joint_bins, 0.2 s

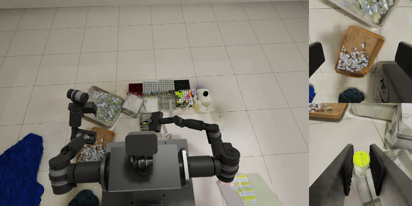R joints 145 -80 -17 56 -35 16 -88, 406 15 140, 17 76 -62, 98 -22 0, 17. L joints -127 -90 104 -101 -13 136 -21, 418 405 323, 0 -1 -100, 1 -100 1, 86. Camera -100 -36 1480, 46 -2 -89, -5 -100 0

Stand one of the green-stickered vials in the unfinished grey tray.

120 123 134 117 131 131 117 38 128 128 128 128 128 128 128 255
